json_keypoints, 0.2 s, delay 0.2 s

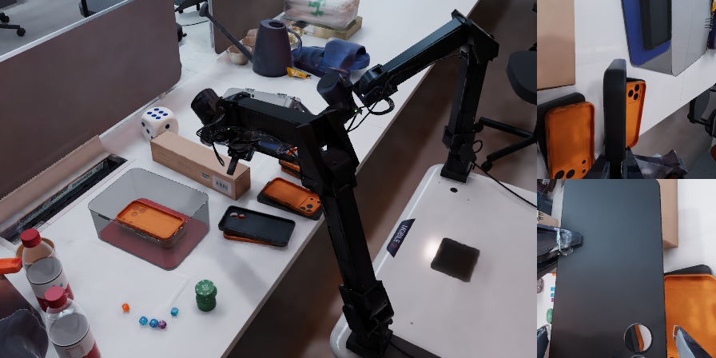R 338 21 145, 56 56 -61, -2 -73 -68, 88. L 413 56 162, 12 -71 -69, 2 -69 72, 12. Camera -120 866 853, 40 -66 -63, -85 -52 0
{"right": {"points": [270.2, -46.3, 218.0, 338.5, 60.1, 181.9, 336.7, -18.5, 108.0]}, "left": {"points": [399.1, 142.2, 244.6, 413.4, 45.3, 173.4, 412.7, 67.5, 150.3]}}

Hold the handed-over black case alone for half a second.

{"right": {"points": [274.4, -46.3, 218.4, 341.6, 61.0, 182.2, 339.8, -18.0, 107.6]}, "left": {"points": [398.9, 142.5, 245.6, 413.3, 50.3, 169.6, 413.0, 64.2, 155.2]}}
